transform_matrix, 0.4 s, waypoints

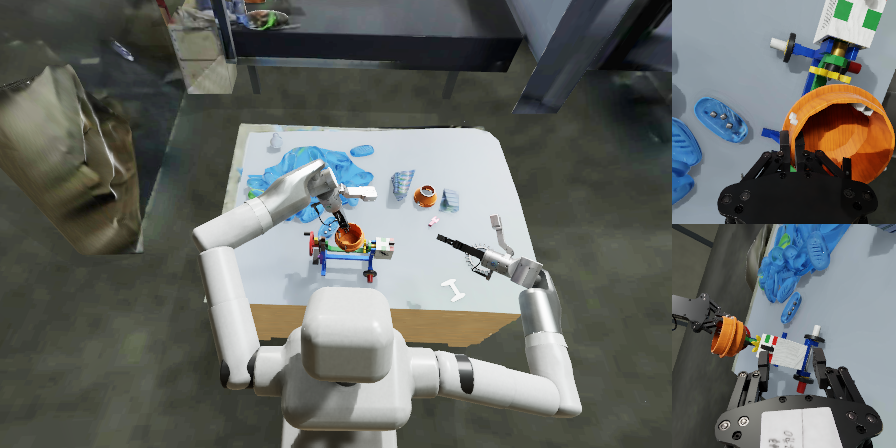R 437 -321 235, 58 77 -28, 31 -52 -80, 40. L 487 -4 224, 5 -32 -95, -96 -26 3, 4. Camera -122 19 1243, 51 1 -86, 3 -100 1
right matrix: 0.757 0.306 0.577 0.437 -0.376 -0.519 0.768 -0.321 0.534 -0.798 -0.278 0.235; gripper: 0.040
left matrix: 0.261 -0.964 0.054 0.487 -0.911 -0.265 -0.316 -0.004 0.319 0.033 -0.947 0.224; gripper: 0.004

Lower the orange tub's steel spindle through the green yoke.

right matrix: 0.755 0.306 0.579 0.438 -0.377 -0.521 0.766 -0.322 0.536 -0.797 -0.278 0.235
left matrix: 0.235 -0.970 0.065 0.489 -0.938 -0.244 -0.245 -0.004 0.254 -0.003 -0.967 0.221; gripper: 0.001
